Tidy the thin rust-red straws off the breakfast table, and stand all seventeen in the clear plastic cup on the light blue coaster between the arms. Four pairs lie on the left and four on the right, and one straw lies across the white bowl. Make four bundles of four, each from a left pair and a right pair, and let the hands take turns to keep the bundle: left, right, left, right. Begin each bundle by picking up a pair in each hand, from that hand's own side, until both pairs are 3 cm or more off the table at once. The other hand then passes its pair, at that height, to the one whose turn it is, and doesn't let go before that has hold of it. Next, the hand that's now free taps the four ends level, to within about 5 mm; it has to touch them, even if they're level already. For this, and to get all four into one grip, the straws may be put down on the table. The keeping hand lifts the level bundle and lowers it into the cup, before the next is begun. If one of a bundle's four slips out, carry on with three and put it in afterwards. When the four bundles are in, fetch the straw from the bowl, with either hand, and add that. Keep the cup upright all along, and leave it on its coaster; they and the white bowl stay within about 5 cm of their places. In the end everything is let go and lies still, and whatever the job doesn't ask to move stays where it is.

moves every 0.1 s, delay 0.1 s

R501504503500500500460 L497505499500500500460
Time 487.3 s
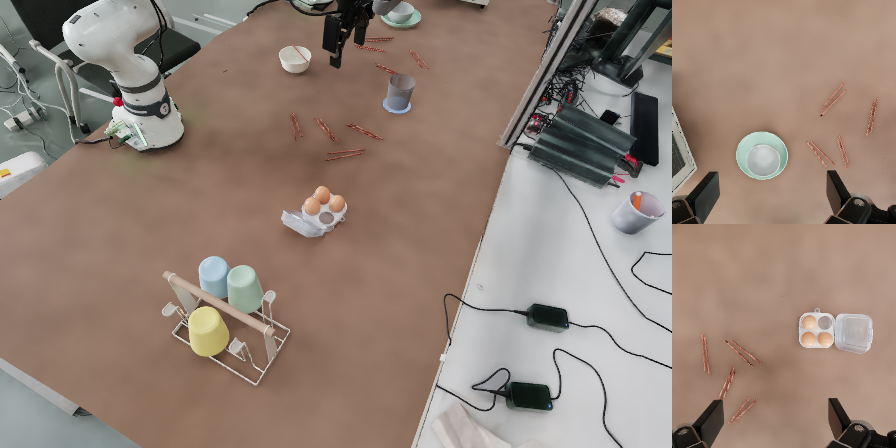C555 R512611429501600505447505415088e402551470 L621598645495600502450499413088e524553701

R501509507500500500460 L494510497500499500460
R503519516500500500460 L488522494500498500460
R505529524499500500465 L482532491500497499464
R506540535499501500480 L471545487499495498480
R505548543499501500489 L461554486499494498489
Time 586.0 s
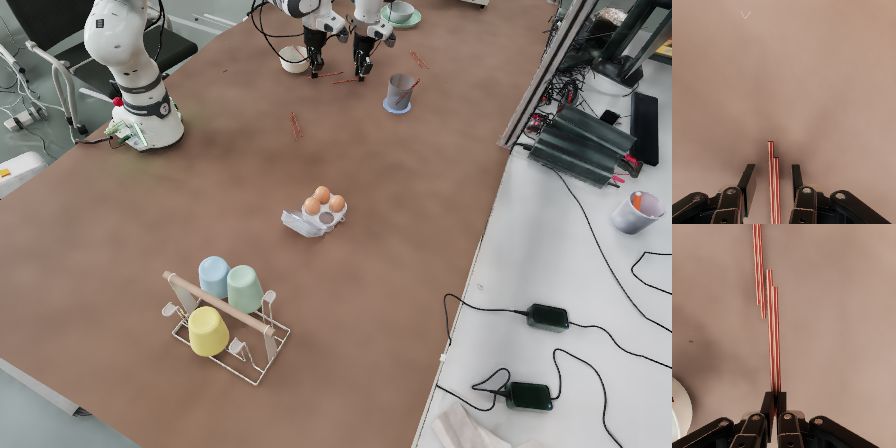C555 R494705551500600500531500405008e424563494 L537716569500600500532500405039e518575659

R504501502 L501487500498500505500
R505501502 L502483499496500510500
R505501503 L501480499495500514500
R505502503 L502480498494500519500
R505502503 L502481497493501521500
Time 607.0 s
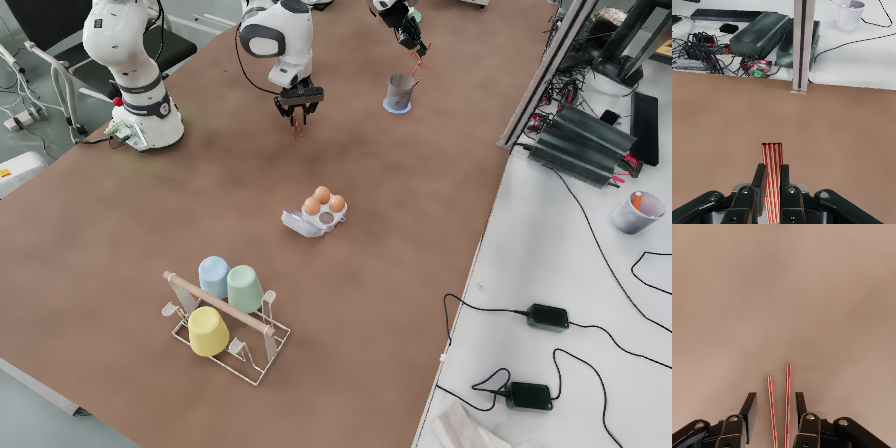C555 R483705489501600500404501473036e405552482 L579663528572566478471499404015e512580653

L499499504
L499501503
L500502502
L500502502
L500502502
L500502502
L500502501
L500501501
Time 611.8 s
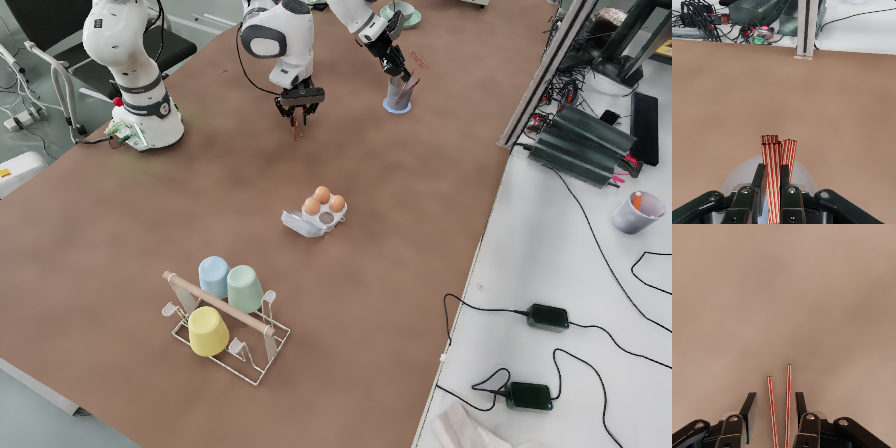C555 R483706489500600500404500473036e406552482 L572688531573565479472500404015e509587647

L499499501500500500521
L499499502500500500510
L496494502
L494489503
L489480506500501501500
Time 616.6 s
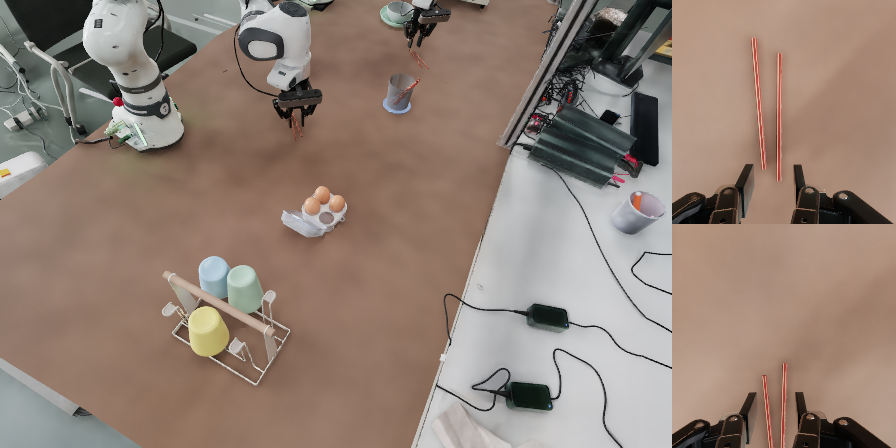C555 R482708489500600500404500473036e408552483 L593711618496600501406496467036e542567689

R503520503 L504514499500500496500
R504519503 L504512498500500496500
R505518502 L504510498500500496500
R505515502 L505508497500500495500
R506514502 L505508498500500495500
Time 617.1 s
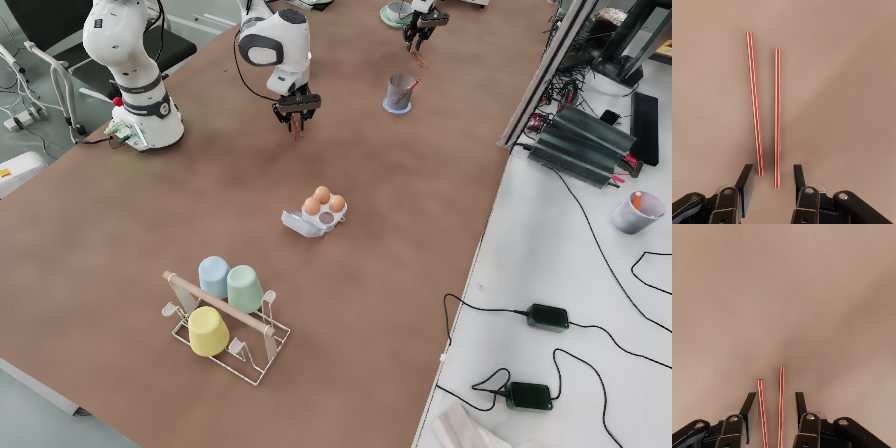C555 R481712490500600500404500473036e411554483 L593714618496600500406496467036e544568688

R506512502 L505509498500499496500
R506512502 L504509498500499496500
R506512502 L505510498500499496500
R506513502 L505509497500499496500
R506513502 L505509497500499496500
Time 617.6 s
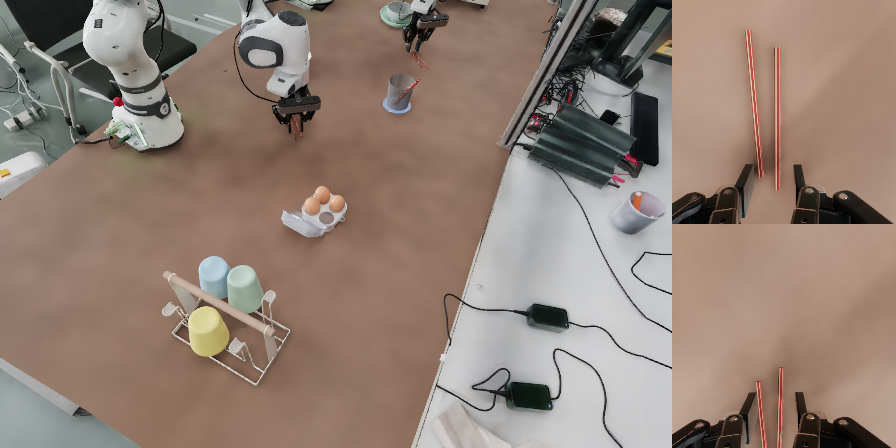C555 R481714490500600500404500473036e412555483 L593715619496600500405496468036e544569688

R506513502 L505508497500499496500
R506512502 L506507497500499495500
R507511502 L506506497500499495500
R507510502 L506506497500499495500
R507510502 L503505497500499497500
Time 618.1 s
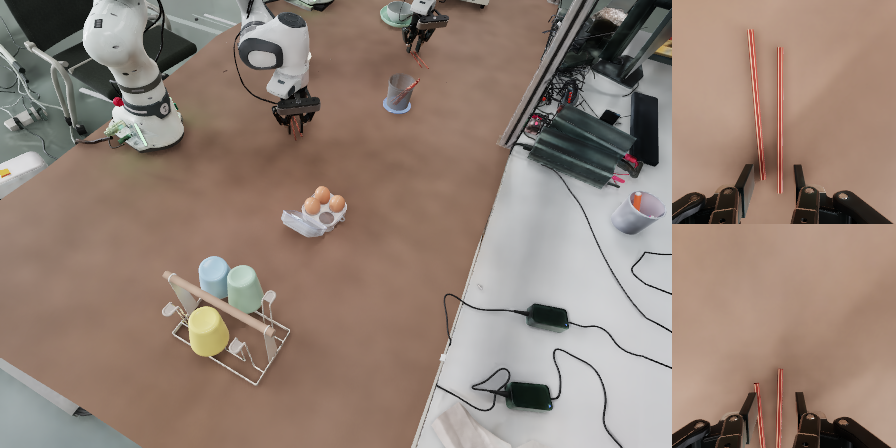C555 R481715490500600500404500473036e414555483 L593716618497600500405498468036e544569687

R507509502 L501504498
R505507502 L501502499
R503504501
R502501501
hold
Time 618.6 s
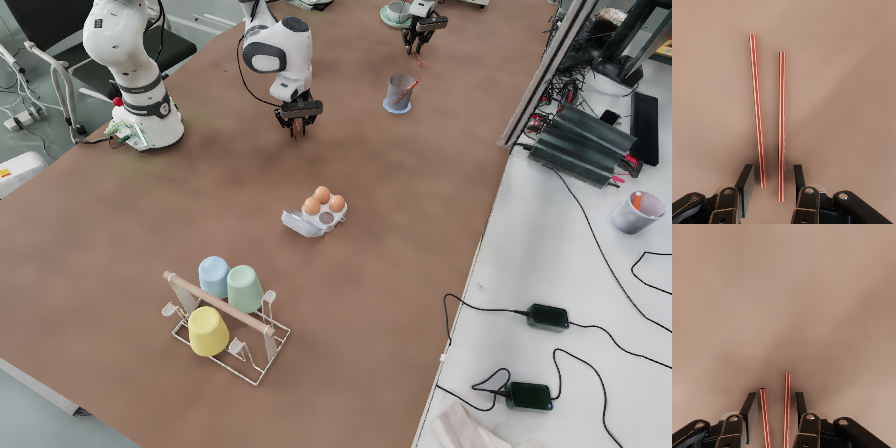C555 R483717490500600500404500473036e417557484 L594717618500600500406500467036e544570686

R498499500
R498499500
R498499499
R498499499
R498499499
R498499499
R498499499
R498499499
R498499499500499500471 L500500501500500500471
R499498499500499500471 L500500501500500500471
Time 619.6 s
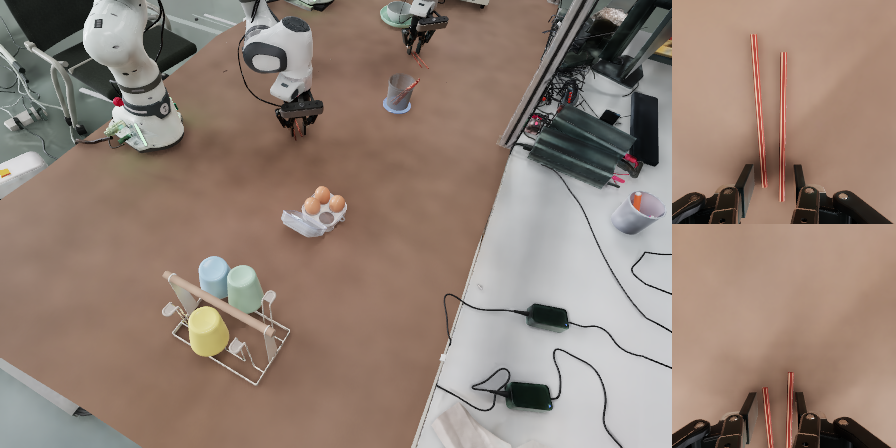C555 R483717490500600500404500474036e417557484 L594717618500600500406500467036e544570686

R499498500500499500472 L500500501500500500471
R498499500500499501487 L497501501500500501486
R498499500 L495501500
R499499500 L495500500
R499496500 L495495500
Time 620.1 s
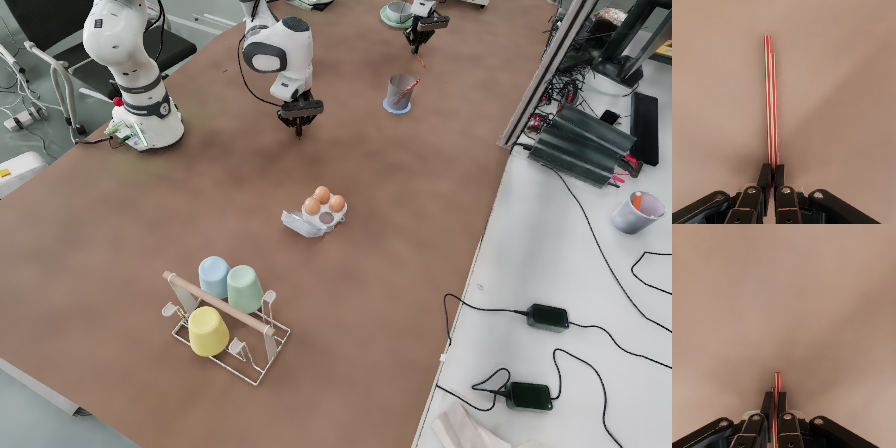C555 R483717490501600500404501474008e417557484 L595717618500600500406500467008e544570686

R499494500 L495490500
R499486500 L493480499
R500478500 L491471499
R505469506500500500500 L482463496500502501500
R510463511 L474458494
R520465524500502500500 L457462489501504500500
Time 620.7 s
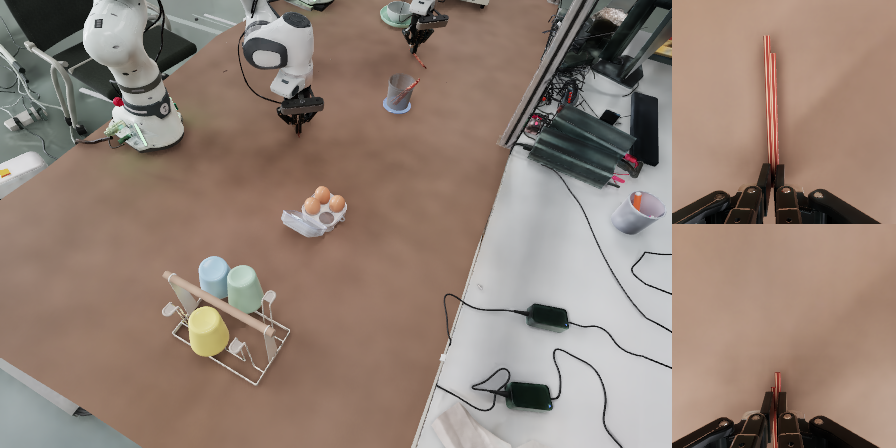C555 R483713491500600500404500473008e414555484 L592714615499600499405499468008e543569686

R528470534500505500500 L443468486501506500500
R538480547500507500500 L431477483501506500500
R546490554499508500500 L425483480502506500500
R551498559499508501500 L424486478501506499500
R555506560499508501500 L426486477501507499500
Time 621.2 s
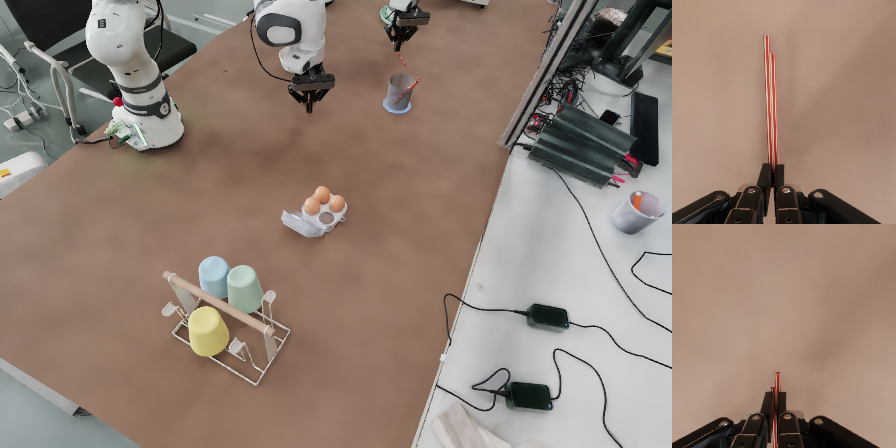C555 R493703506501600502402501478008e411554487 L571709606498600500403498476008e535564685

R558511558498508501500 L429486476500507498500
R560513557498508501500 L431487476500507498500
R559514553497508501500 L433487476500507497500
R557515551497507501500 L435488476500507497500
R550518541497506501500 L443488479500507497500
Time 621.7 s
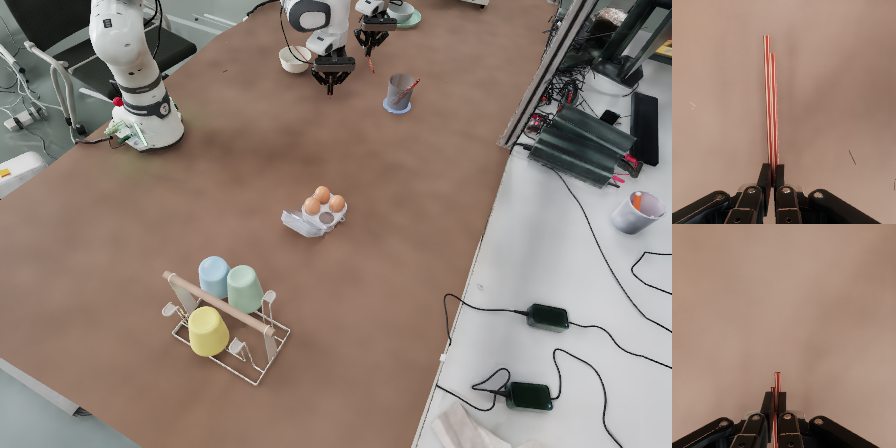C555 R511704531500600503401501488008e424563495 L539708593497600500401497487008e527563679

R544522533497505501500 L451490481500506497500
R533524518497504500500 L466491486500504497500
R525525508496503500500 L478491489500503497500
R518522500496503500500 L491492493
R514518496496502500500 L499492496
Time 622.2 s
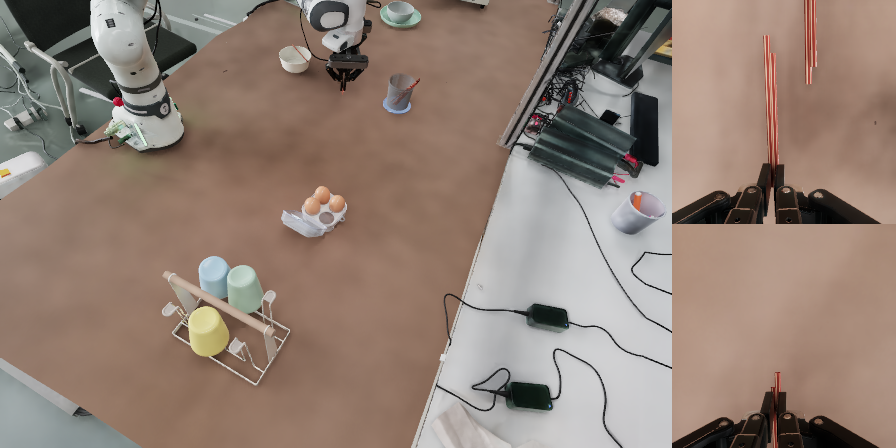C555 R520710541499600503400499492008e432571501 L524708588498600500400498493008e522563676

R512514495496502499500 L503493497
R511511494497501499500 L504493498
R510511494497501498500 L504493498
R511511494497501498500 L504493498
R511511494497501498500 L504493499
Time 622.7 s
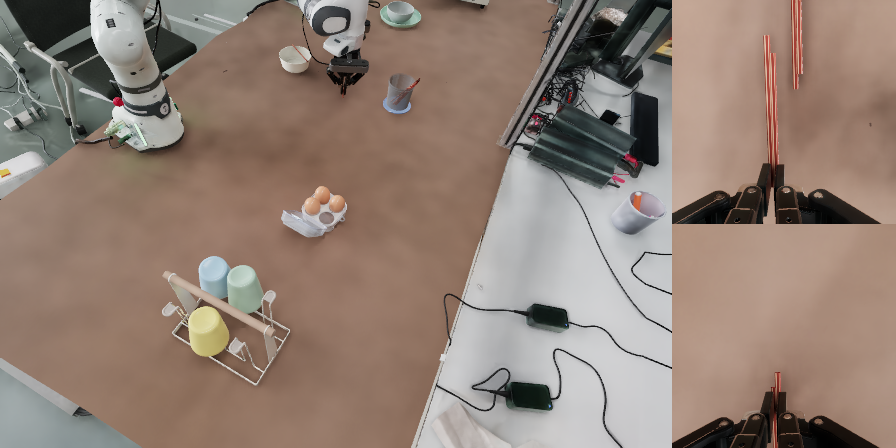C555 R520713542498600503400498493008e434574502 L523707587498600500400498494008e522563675

R511510494497501498500 L503494500
R512509494497501498500 L501495501
R512507495497501498500 L500496502
R512507495497501498500 L500497502
R512506495497501498500 L500497502
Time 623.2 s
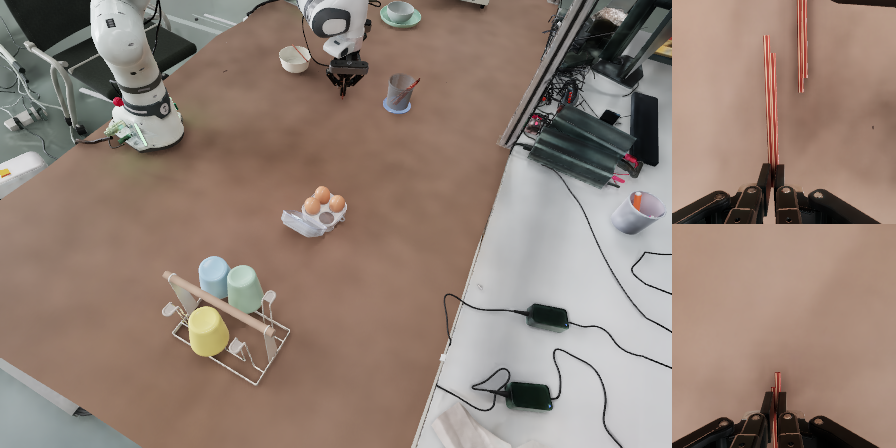C555 R520714542498600503400498493008e435575502 L524706587499600500400499493008e522563675

R512506494497501498500 L500498502
R511506495497501498500 L500499502
R508505496 L500500502
R504503498 L499501503
L499501503
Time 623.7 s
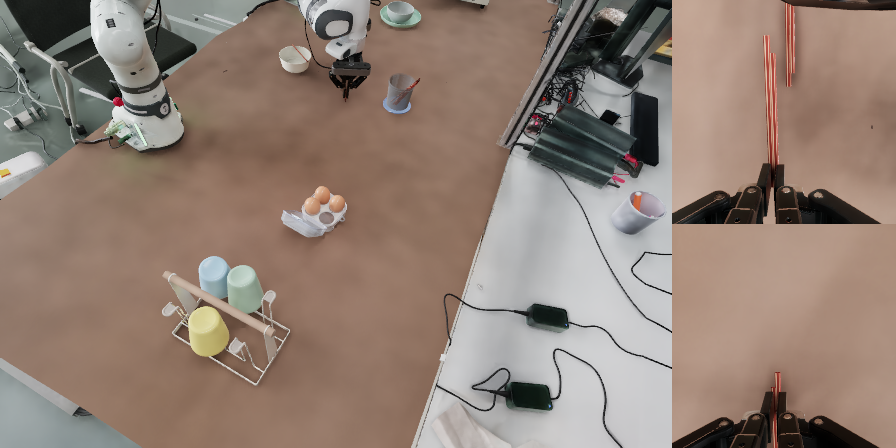C555 R523716540499600500400499494008e436576502 L524706586500600500400500493008e521562676

L500501502
R499498500
R499498500
R499498499
R499498499
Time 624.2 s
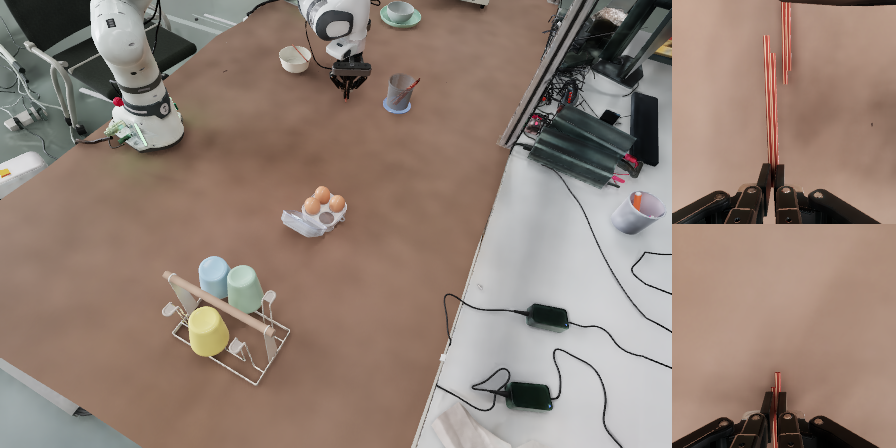C555 R523716541500600500400500494008e437577503 L524706587500600501400500493008e521562676

R499498499
R498498499
R498498500
R498498500
R498498500500500500540
R498498500500500500540
R498496499501500500540 L500500498
R498494499501500500527 L499500497
R498491499503500501515 L500500496
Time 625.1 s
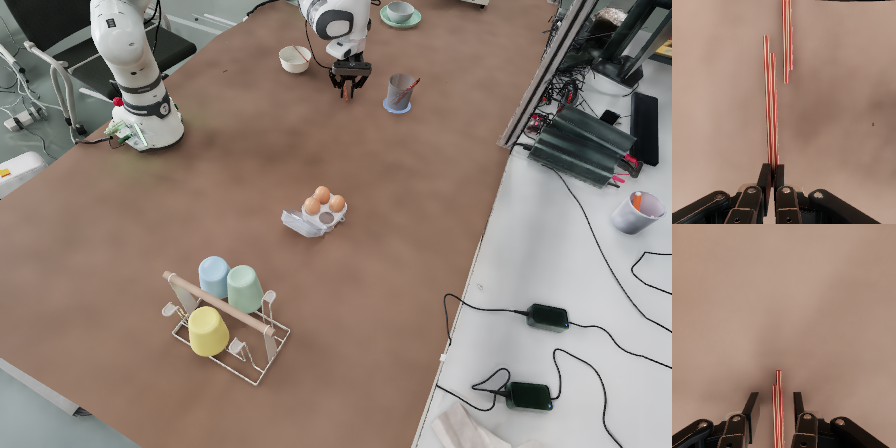C555 R524716541500600500400500494039e436576502 L524706587500600501400500493008e521562676

R498489498506500501500 L500500495
R498486498510500502500 L500500494
R498485499515499503500 L500500493
R499485500520499503500 L500500492
R500486500523499502500 L500500491
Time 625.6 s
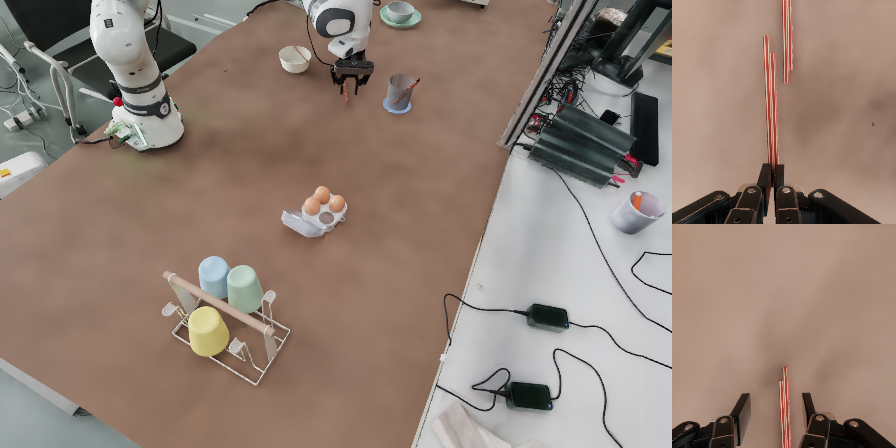C555 R525711540500600507400500495048e436575499 L524706587500600501400500493008e521562676

R501487500524499502500 L500501490
R501488500524499501500 L500501489
R502489502522499501500 L500502489
R502490503519499501500 L500502489
R501493505515499500500 L500503489
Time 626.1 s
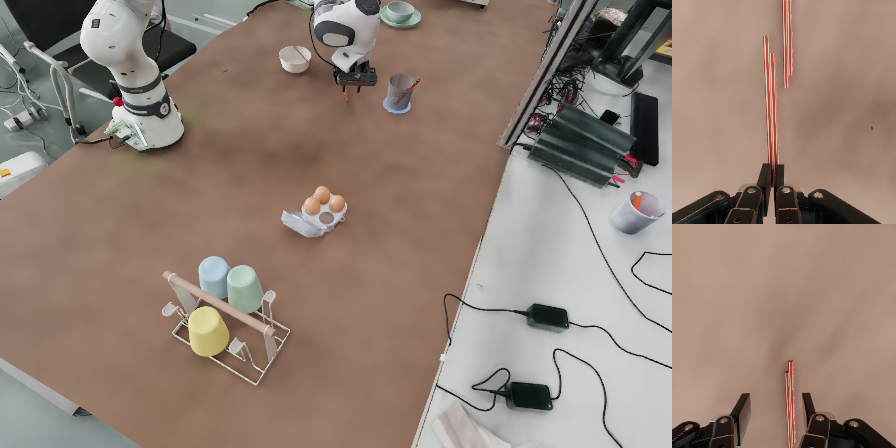C555 R527707538498595532400500495048e437573487 L524705586500600500400500493008e521562676

R500495508513499501500 L500504490
R498498509510498501500 L500505488
R498499509507498501500 L500505486
R499500509506499501500 L501506481
R499501508506499501500 L501507476
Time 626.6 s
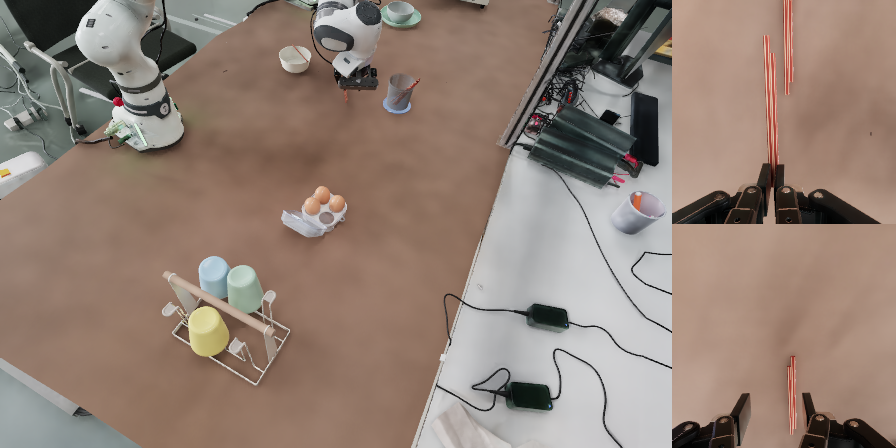C555 R527705538498592540400500494048e438573482 L525704584501600499400501493008e520562675

R499501508505499501500 L501508469
R500501507505499501500 L502509463
R500501505504499500500 L502510458
R502500503503499500500 L503511455
R502500502 L503511458503500502500
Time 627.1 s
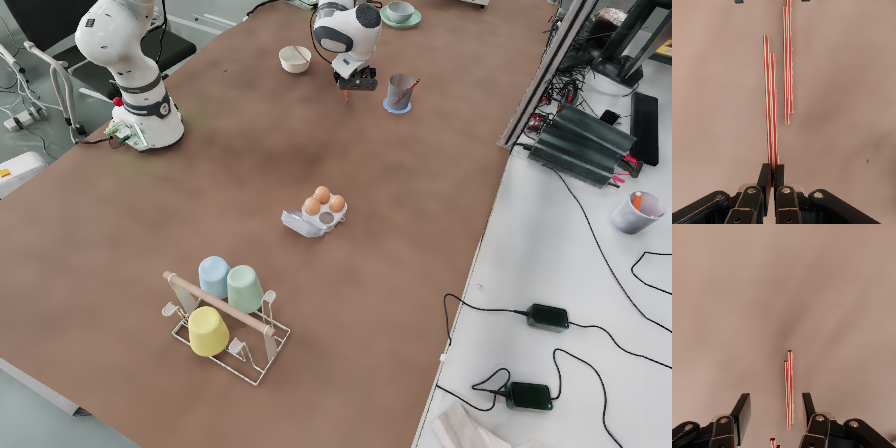C555 R526705539497590543400500494048e438574482 L525703575501600498400501493008e522566671

R503499501 L503512462503500502500
R503499502 L503512470
R502499502 L503511477
L503511485
L502510490
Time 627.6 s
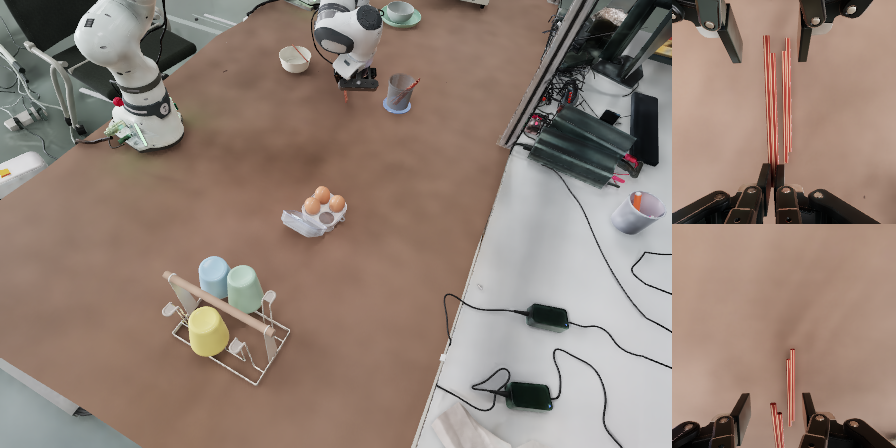C555 R527705540497590544400500493048e439574481 L525704564500600498400500493008e524571665

L502509494
L502508495
L502508496
L502508496
L501508495
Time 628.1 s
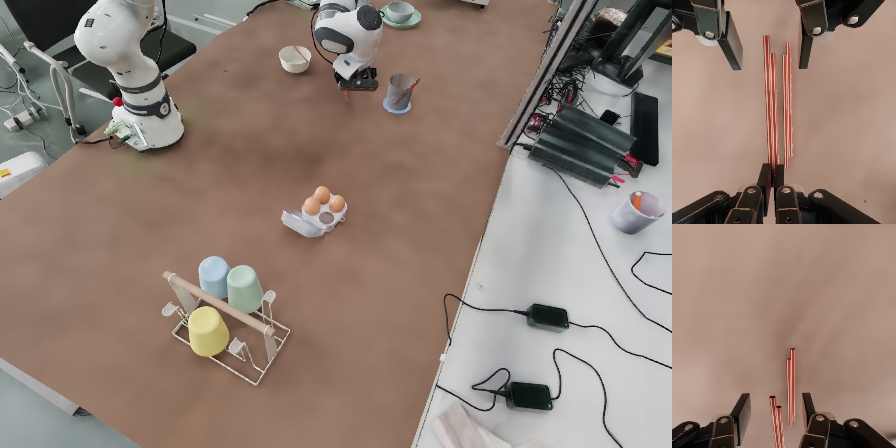C555 R527705540497590544400500493048e439574481 L526704564500600499400500493008e524573664

L501506496
L500504497
hold
hold
L500497501
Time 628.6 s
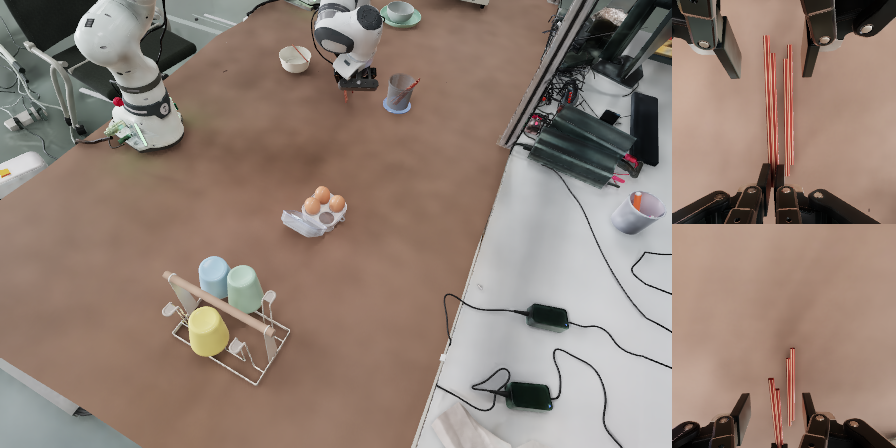C555 R527705540497590544400500493048e439574481 L526707562499600501400499493008e525575662

L500497502
L500497502
L500497502
L500497502
L500497502
L500497502
L500498503
L500498503
L499499503
L499500503
L499501503
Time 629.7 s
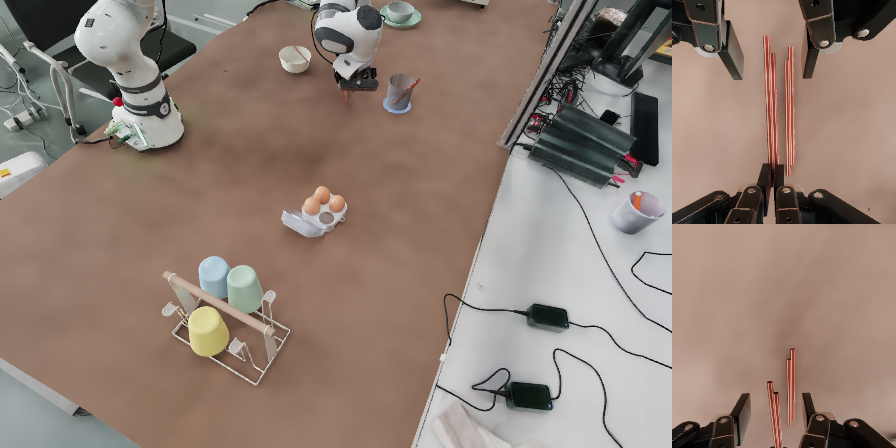C555 R527705540497590544400500493048e439574481 L526706562499600501400499493008e525575662

L499501502
hold
hold
hold
hold
R500500500500501500460
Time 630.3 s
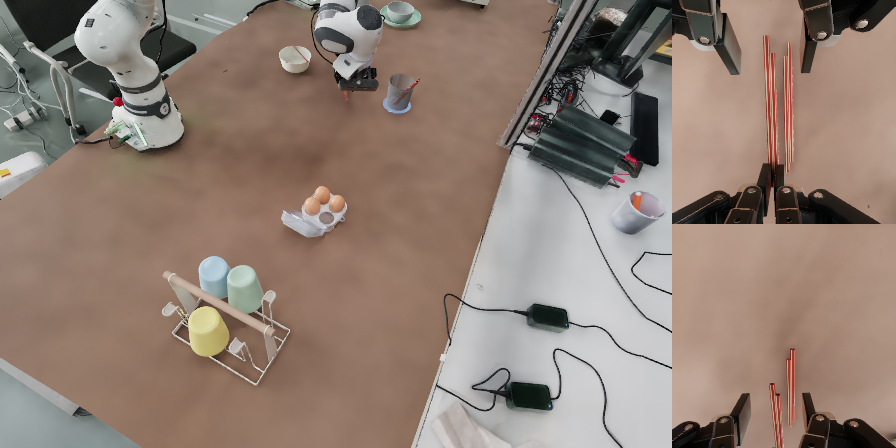C555 R527705540497590544400500493048e439574481 L526706563499600501400500494008e525575662

R500499500500501500460
R500500500500501500461
R500500500500501500476
R500500500500501500492
hold
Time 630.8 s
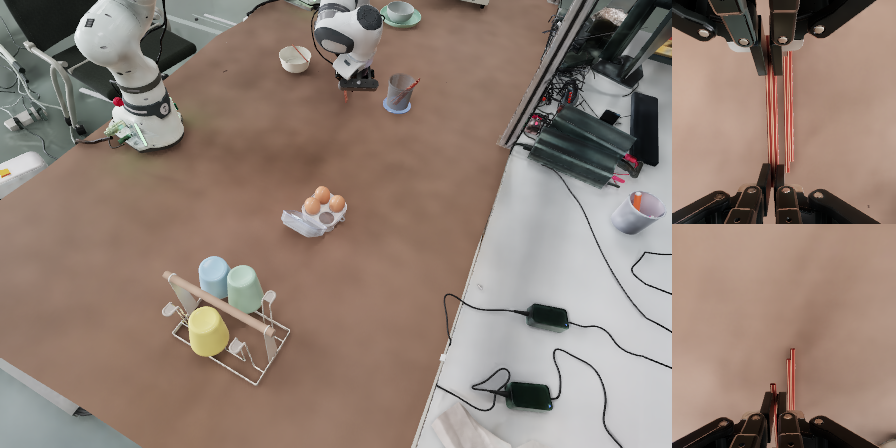C555 R527705540497590544400500493008e439574481 L526706563499600501400500494008e525575662

hold
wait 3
L500500499499500500512
L500500499499500500512
L500500502499500500512
L500500507
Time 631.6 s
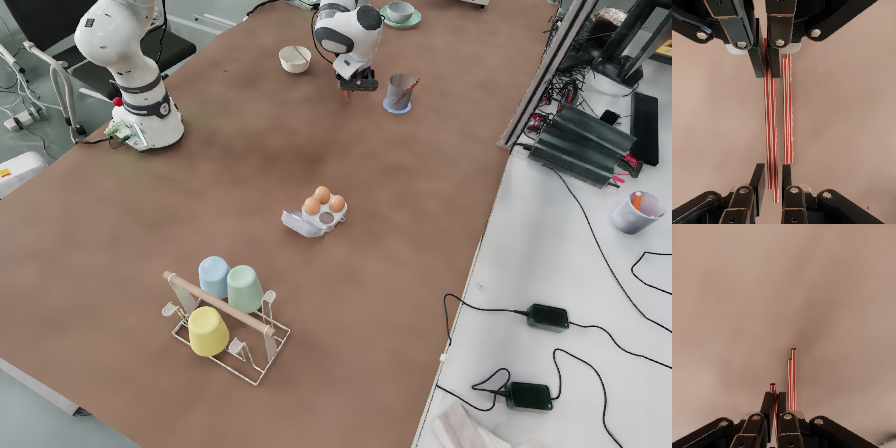C555 R527705540497590544400500494008e439574481 L526706562499600500400499494019e525574662

R499503500 L500499517
R499505499 L499498525
R499512499 L499498532501496500500
R499518499 L497497537501492500500
R499523500 L495498533501480500500
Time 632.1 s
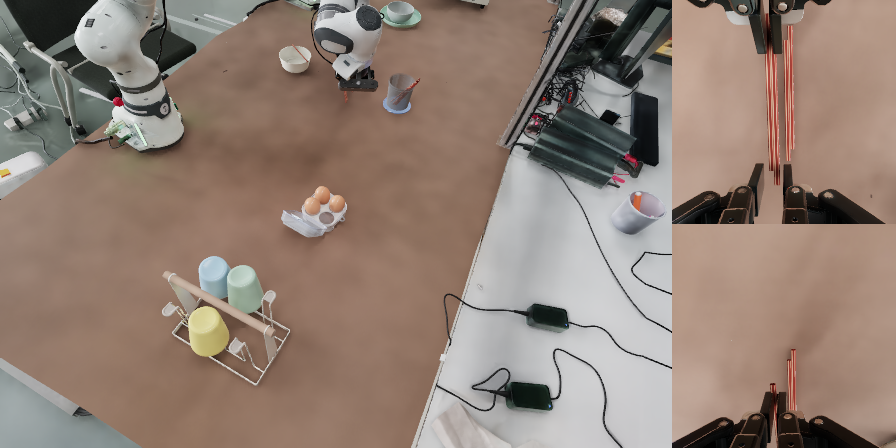C555 R527706540497590544400500494008e439575482 L526707568500600500400500493019e524572665

R500525500 L493500527501469500500
R501521500 L493502517501456499500
R502517500 L493505509502447499500
R503511500 L492507503502442498500
R504507500501497499500 L491509500502439498500
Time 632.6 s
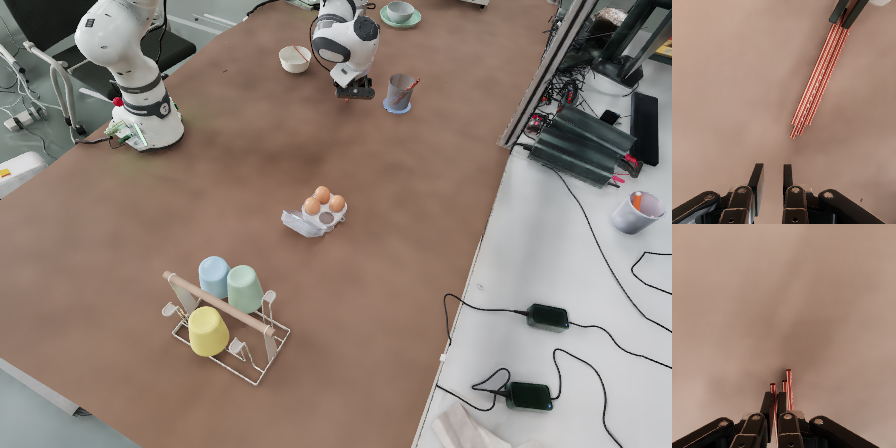C555 R526713540497590543400499496008e442578481 L525708576500600501414501450019e521568668

R505504500501497499500 L491509498502438498500
R505502501501497499500 L492509497502438499500
R505502501501497499500 L494508496502442499500
R505502501501497499500 L495508495502447499500
R504502501501497499500 L495507494502458499500
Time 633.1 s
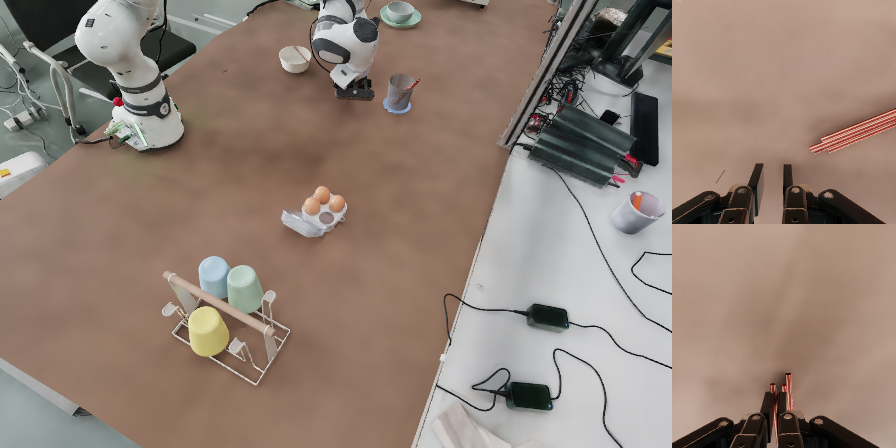C555 R526714540497590543400499496008e442578481 L523711577500600504473504404019e516568665

R504503501 L495507493501468499500
R502502501 L495506493501481500500
L496506493501489500500
L496505493501494501500
L496505493501496501500
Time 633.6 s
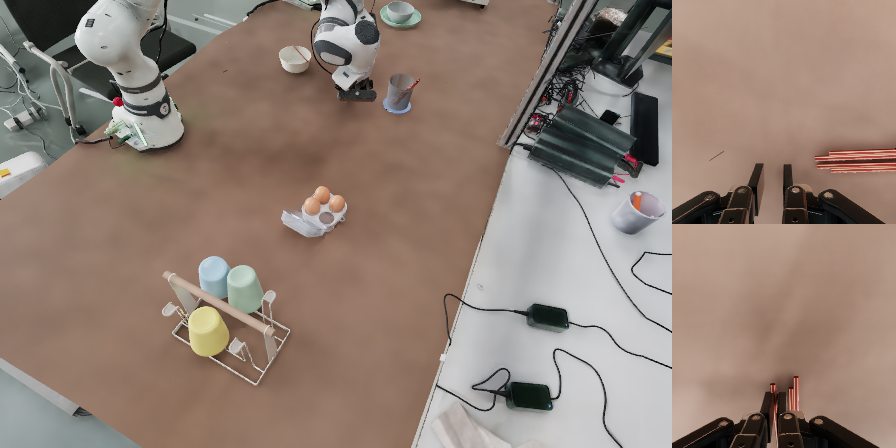C555 R527715540497590544400500494008e443579481 L523712578500600504504504400019e514568664

R499498500 L496505493501497501500
R499499499 L496506493
L497506494
L497505496
L498504498
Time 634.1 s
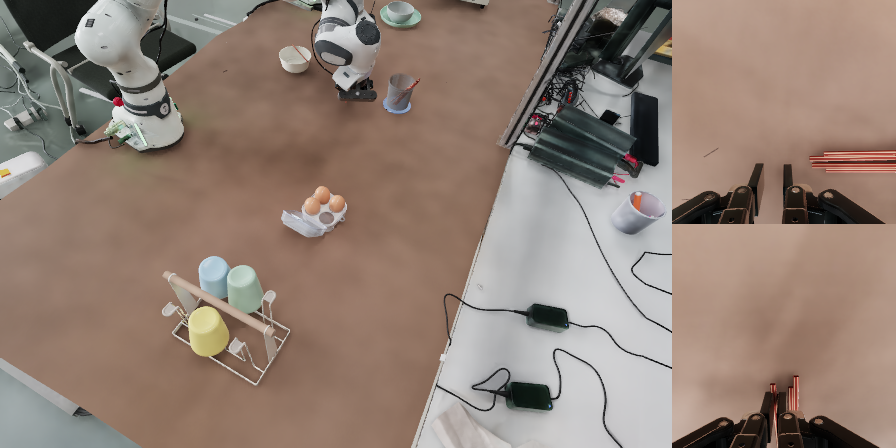C555 R527715540497590544400500493008e443580481 L522712576499600504506504400019e513569663

hold
L501499502
L501498503
L501497502
L500497502
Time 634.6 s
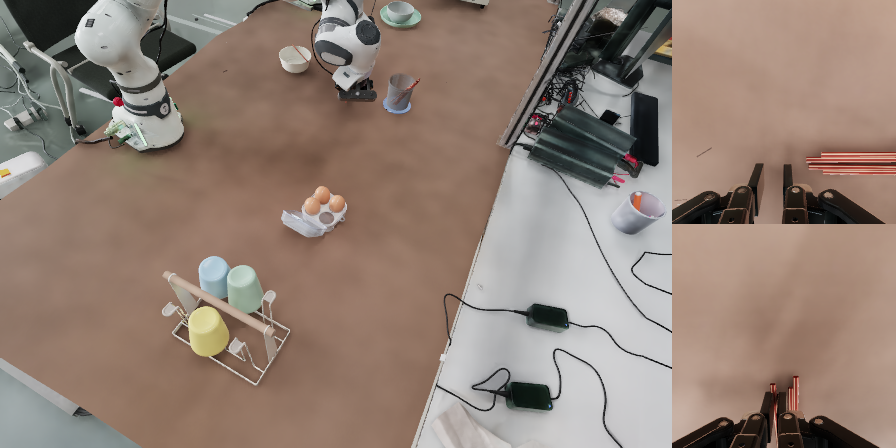C555 R527715540497590544400500493008e443580481 L522713575499600505507505400019e513570662

L500498502
L500498502
L500498502
L500498502
L500498502
R499499500500500500531 L500498502500500500480
R499498500500500500531 L500498502500500500480
R499498500500500500530 L500498502500500500481
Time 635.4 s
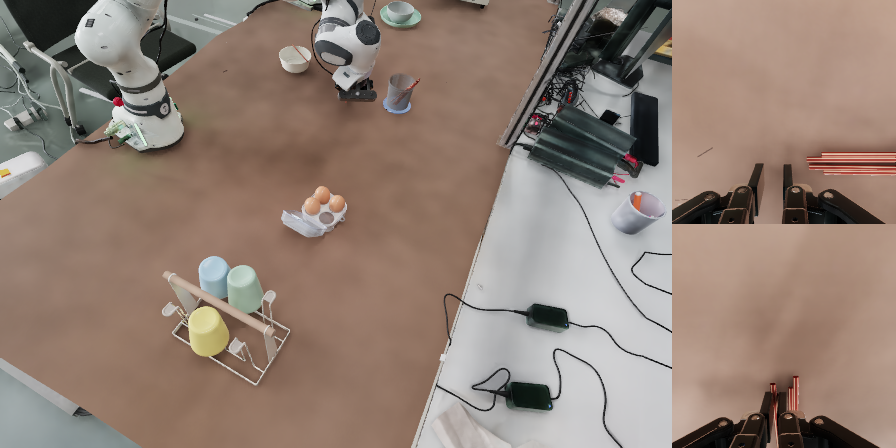C555 R527715540497590544400500493014e443580481 L522713575499600505507505400012e513570662

R498498500500500500518 L500498502500500500495
R497498501500500500506 L500500501
R494498502 L501501500
R493498503 L502502497
R491499504 L503503495
